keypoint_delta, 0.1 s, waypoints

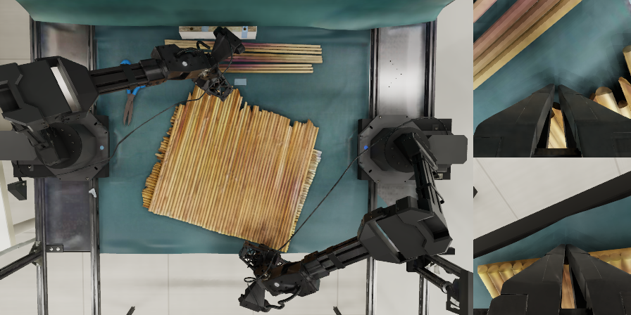R 88 835 -315, -1 100 -1, -90 0 44, 0. L -74 834 193, 2 100 1, 77 -1 -64, 0. Camera 850, 1 100 -3, 100 -1 0

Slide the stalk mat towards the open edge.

R540504519503499502502500501 L462504481495500499495500498
